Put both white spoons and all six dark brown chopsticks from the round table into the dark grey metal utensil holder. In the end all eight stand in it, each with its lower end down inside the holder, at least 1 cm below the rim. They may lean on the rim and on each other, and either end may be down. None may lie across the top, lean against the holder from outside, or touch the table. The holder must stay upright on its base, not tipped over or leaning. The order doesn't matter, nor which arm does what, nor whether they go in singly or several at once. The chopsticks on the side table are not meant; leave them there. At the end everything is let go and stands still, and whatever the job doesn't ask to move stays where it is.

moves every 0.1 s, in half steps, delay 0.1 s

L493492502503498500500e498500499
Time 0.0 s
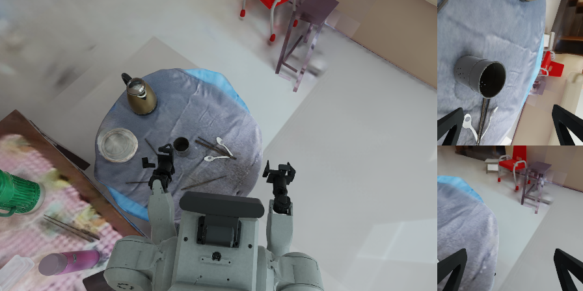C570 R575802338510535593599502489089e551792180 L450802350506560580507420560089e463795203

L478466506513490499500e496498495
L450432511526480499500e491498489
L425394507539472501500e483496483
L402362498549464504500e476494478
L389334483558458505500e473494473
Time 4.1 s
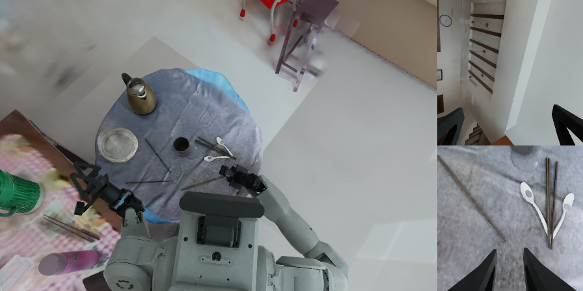C570 R516820327453582533532480593027e609787225 L398695302439434544539427444089e447790188

R446518510490464483500
R439518510489460482500
R437524509486456478500e471494622
R436528510486452478500e458496623
R430528508486450478500e446496622
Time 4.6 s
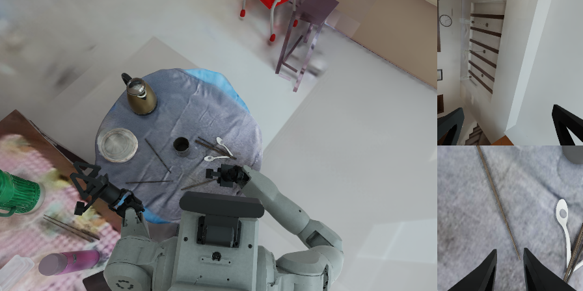C570 R503827325459591509500489599027e605786247 L398695302439434544539427444089e447790188

R439526510489456482500e445494606
R449522512492464484500e446494587
R461516516495478489500
R469514509498486493500
R484510505498492496500
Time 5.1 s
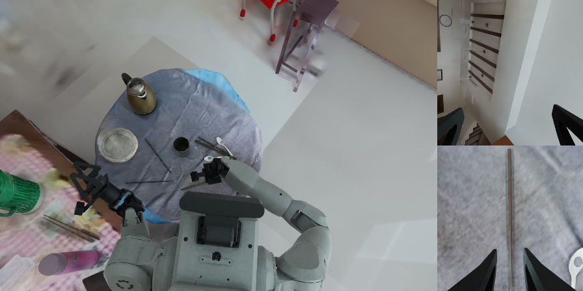C570 R490832325469595492472499596027e596786264 L398695302439434544539427444089e447790188

R496506502
hold
R502498504
R502498504
hold
hold
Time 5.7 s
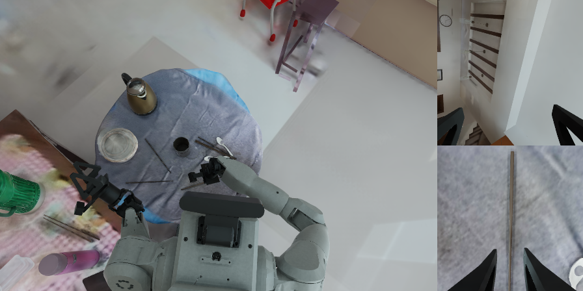C570 R490833324470595491470500596027e593786266 L398695302439434544539427444089e447790188

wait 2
R496522499
R488542499502498501500
R484562495
R479568487
R481562481
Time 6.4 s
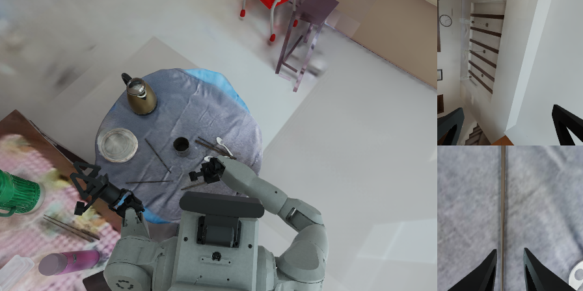C570 R490841327470595493470498595027e592787265 L398695302439434544539427444089e447790188

R486552485
R491532491
R494520495
R494512495
R495512494
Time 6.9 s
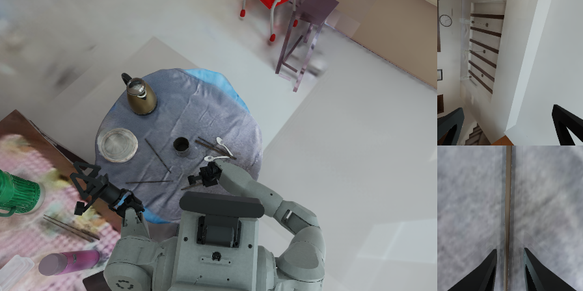C570 R488850325470595491470499595027e589789263 L398695302439434544539427444089e447790188

R495510494
R496510495
R496508495
R495508494
R495506494500500500473
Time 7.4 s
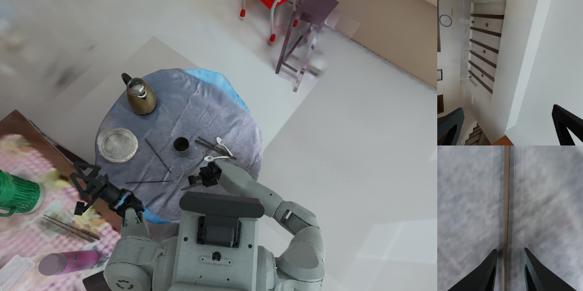C570 R488852325470595492470499595027e588789262 L398695302439434544539427444089e447790188

R495504494500500500473
R496504495500500500486
R496504495
R496504495
R496504495
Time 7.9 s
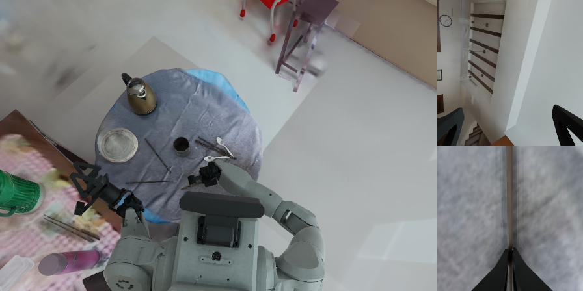C570 R487852325470595492470499595005e588789262 L398695302439434544539427444089e447790188

R499486494
R499468494
R501446498
R500428503
R501450508e507494507
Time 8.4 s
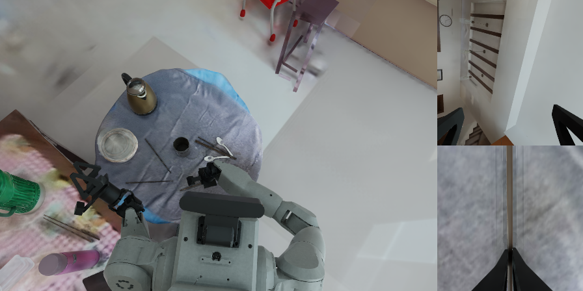C570 R486845322470595490470501595005e589789263 L398695302439434544539427444089e447790188

R503474512e500500503
R501494506
hold
R499500494
hold
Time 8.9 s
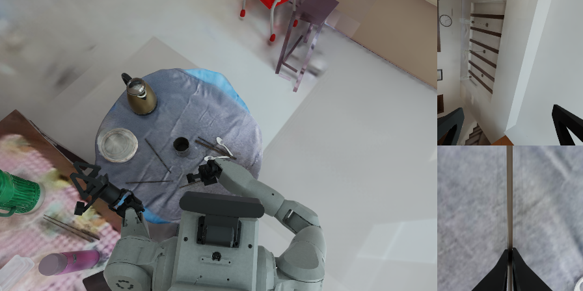C570 R487841325470595492470498595005e590788264 L398695302439434544539427444089e447790188

hold
hold
R495480506503494500496
R493462512507490498496
R489446522517480493496
R485432534525474493496
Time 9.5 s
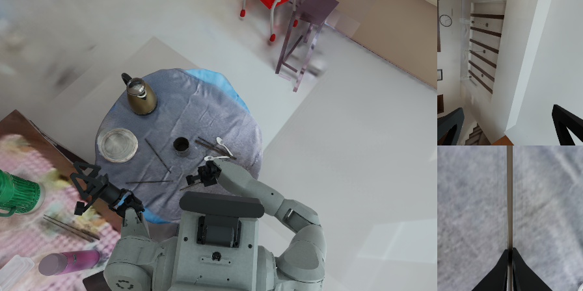C570 R487838324474596492463497593005e590786267 L398695302439434544539427444089e447790188

R481424543531466491496
R480426545533462489496
R473422547535458489496
R469422549535458489496
R468424554535460489496
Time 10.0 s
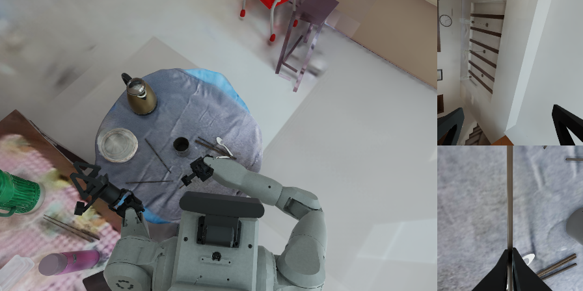C570 R483824332482598509437481576005e590779281 L398695302439434544539427444089e447790188

R466426554535460489496
R466428554535458489496e489440576
R464430553535458489496e487436575
R464430560535458489496
R462432562535458489496
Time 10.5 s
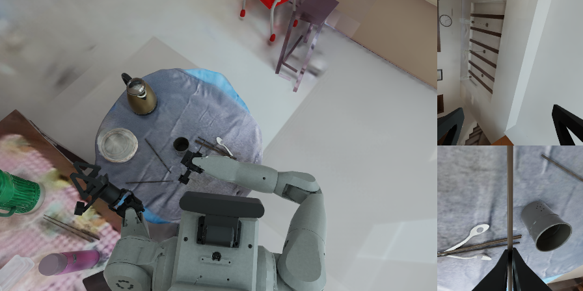C570 R475810342486594530413474541005e587767296 L398695302439434544539427444089e447790188

R460438558535460489496
R463444555535460489496
R462450552534458488496
R464452556534458488496
R466456557537460487496
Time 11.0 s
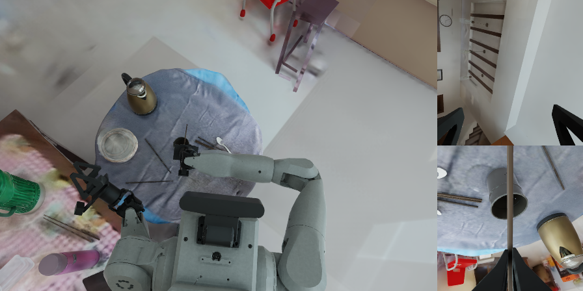C570 R465797355478583551403478494005e584755308 L398695302439434544539427444089e447790188

R467460555535460489496
R469468549534460488496e495472521
R472470549534460488496e495480514
R474480543532462486496
R476492537529462487496
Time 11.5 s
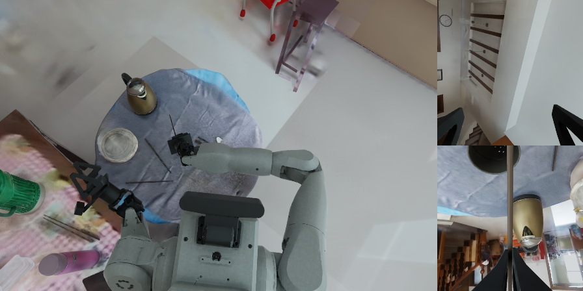C570 R457790365466569563409493459005e583748313 L398695302439434544539427444089e447790188

R472498549528468488496e490492507
R469504559526474492496e480510500
R482542539512488497496
R496584505
R507594488e494566461
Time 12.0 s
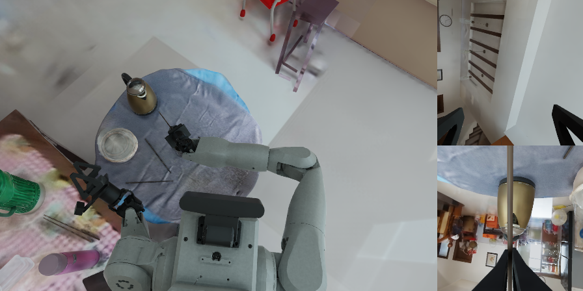C570 R452793376456559568420510440005e581747314 L398695302439434544539427444089e447790188

R509586487e498574452
R509578487e498568452
R511578485
R511562491
R511548495e498538469
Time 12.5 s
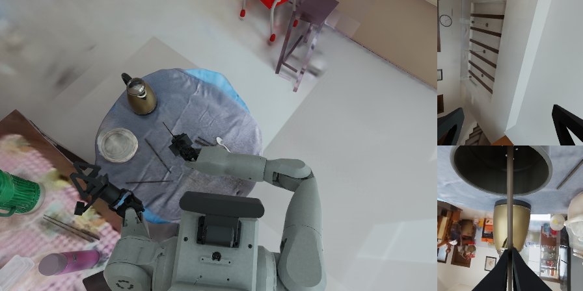C570 R453813372456560566421509440005e579760306 L398695302439434544539427444089e447790188

R507534498e499540467
R507532498
R504530491
R504512495
R500498503
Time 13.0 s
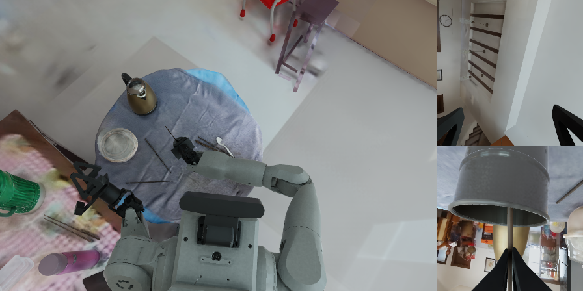C570 R454821371456561566421509440005e579765301 L398695302439434544539427444089e447790188

R499494504
R500496503
R499496502
hold
R500498503500500500514
R500498500500500500511
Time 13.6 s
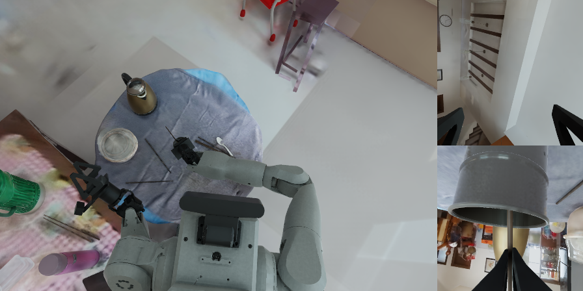C570 R454820372456561566421509440005e579766301 L398695302439434544539427444089e447790188

R500500500500500500509
hold
hold
hold
R512496484500500500540
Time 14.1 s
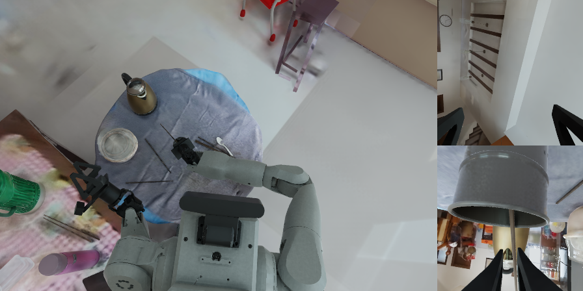C570 R454820372456561566421509440015e581766301 L398695302439434544539427444089e447790188

R524494468500500500540
R549494454495494494531
R560496448490490490511e567504469
R585506468479482482500e576484481
R602514493470476476500
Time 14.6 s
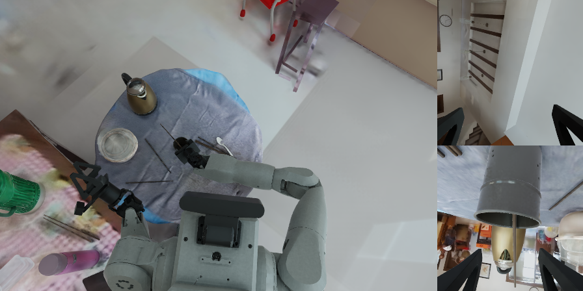C570 R464818363455567558426508433058e590762300 L398695302439434544539427444089e447790188

R600526529468474472500
R595518569476478472500
R576522585479482475500
R554526576479480478500
R533532556483482483500
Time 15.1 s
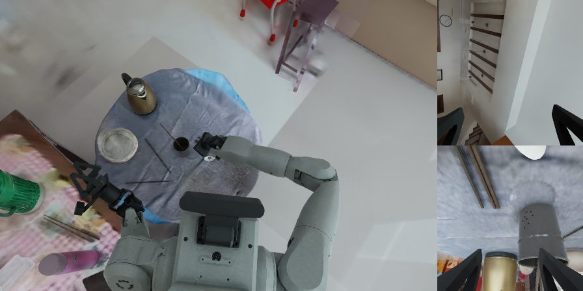C570 R484826371461587531443503418058e598751305 L398695302439434544539427444089e447790188

R523530544486484485500e461476533
R516526529489490487500e467494518
R510528517490492490500
R501518506495496496500
R499506504
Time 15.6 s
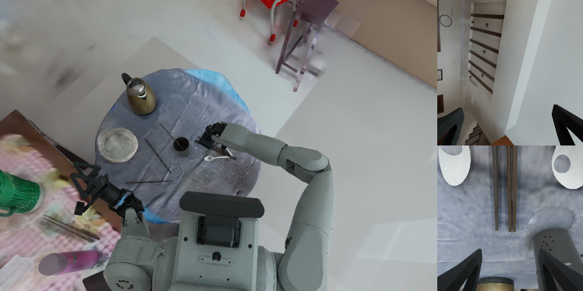C570 R489836377469594515453498412058e591745312 L398695302439434544539427444089e447790188

R498496506
hold
hold
hold
R493518510
R489536519501502498500
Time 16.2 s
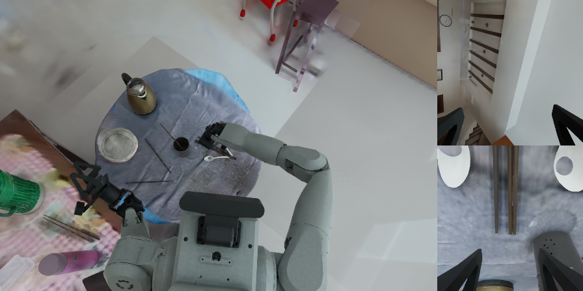C570 R489835379468593516452499412058e588746312 L398695302439434544539427444089e447790188

R486558519
R475568507e447548488
R478568494e455550484
R485564487
R491540489
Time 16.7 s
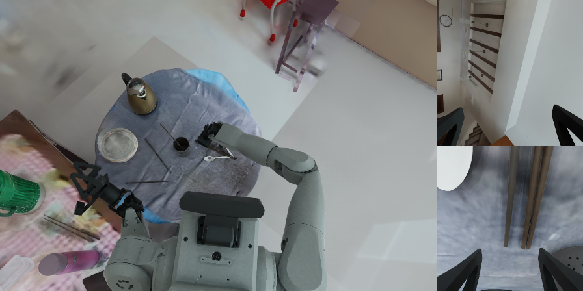C570 R486846383469593518452501412058e581751312 L398695302439434544539427444089e447790188

R497522498
R497512500
R500510500
R500510497
R498508499
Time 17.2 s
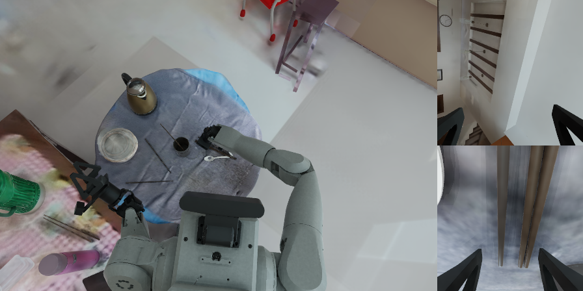C570 R486851383470594517452501413058e579754311 L398695302439434544539427444089e447790188

R498508499
R496508495
R496508495497502500460
R498508493497502500460
R499508494498500499460
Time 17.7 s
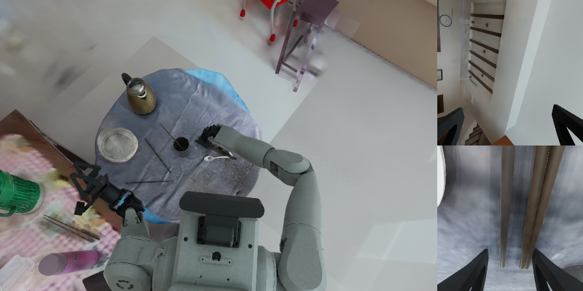C570 R486852383469594517451500413025e578754311 L398695302439434544539427444089e447790188

R501506496498500499476
R499504494498500499485
R499504494500500500485
R499504494500500500485
R499488494
R500470497
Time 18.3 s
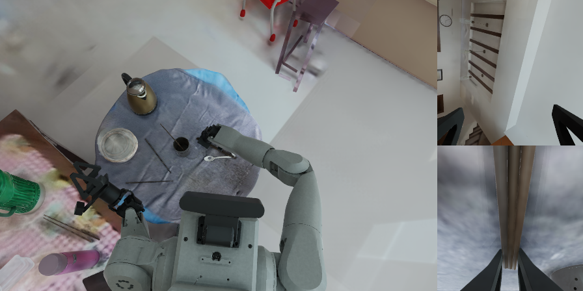C570 R486851383469594517451500413015e578754311 L398695302439434544539427444089e447790188

R501446498
R502428504
R504442515
R506468519
R501490508
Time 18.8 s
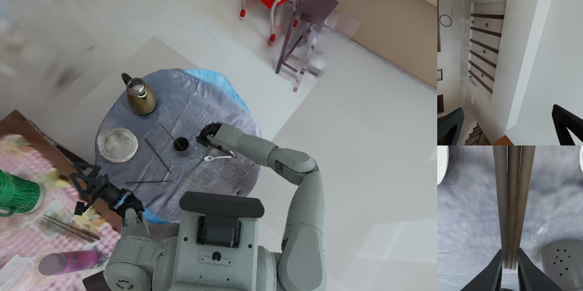C570 R485841383469594517451500413015e583751312 L398695302439434544539427444089e447790188

R502500501
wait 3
R497478500500500503490
R494456501504500505490
R490432500507502510490
R485412507511502515490
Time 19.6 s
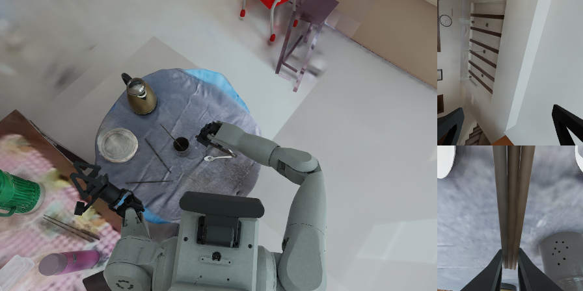C570 R484838381468593518451500413015e585750311 L398695302439434544539427444089e447790188

R478390506517502525490
R474382506522504531490
R464376501524504535490
R461382496523504536490
R451390489523504539490
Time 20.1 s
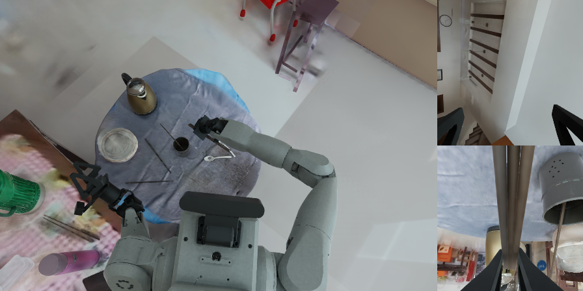C570 R477808385448578535447503415015e595748308 L398695302439434544539427444089e447790188

R444392489525504540490e519508484
R438400490525504540490e507514488
R436398493527504542490
R435410495528504543490
R434428489528504543490
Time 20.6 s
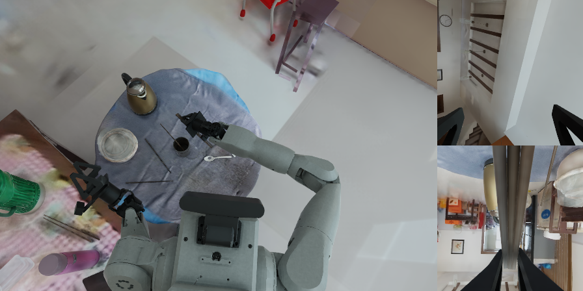C570 R464781385428544553442503418015e598752304 L398695302439434544539427444089e447790188

R438450487525504540490
R442464485523502539490
R445484487521502535490e461528496
R448502490519504531490e456520503
R469540492512502514490
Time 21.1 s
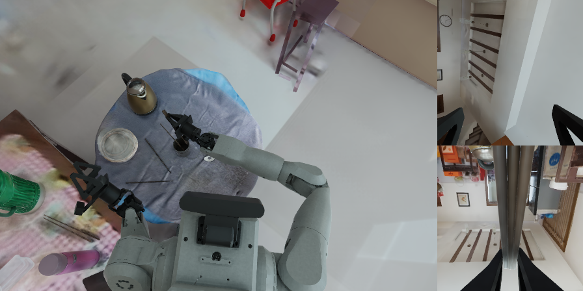C570 R448771381421503561439499421015e590761301 L398695302439434544539427444089e447790188

R481562491505500504490
R499570494
R509578494e499500502
R510574490e501494506
R510558497
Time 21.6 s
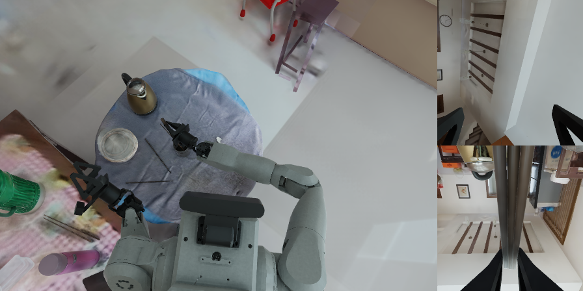C570 R446790376420502560440500420015e586765300 L398695302439434544539427444089e447790188

R512526511
R508528506
R501530496
R499530492
R498518493
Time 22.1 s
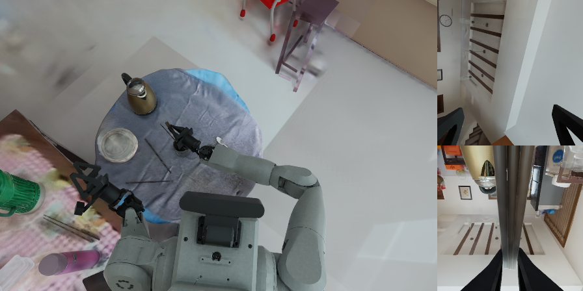C570 R449795379421500562438500421015e586765299 L398695302439434544539427444089e447790188

R498506499e498496506
Re500492507
R499494502
R499492504
R499492504
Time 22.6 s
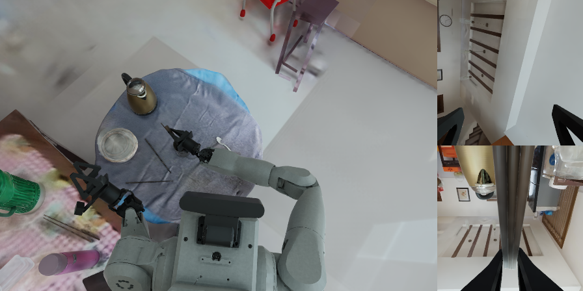C570 R449798377421501561439500421015e586766299 L398695302439434544539427444089e447790188

R499494504
R500496503
hold
hold
hold
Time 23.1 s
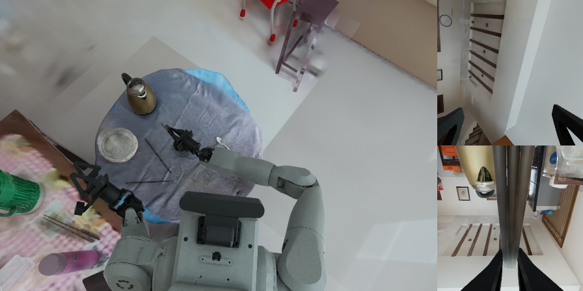C570 R449798377421500561439500421015e586765299 L398695302439434544539427444089e447790188

R500500500500500500514
R500500500500500500511
R500500500500500500509
hold
hold
hold
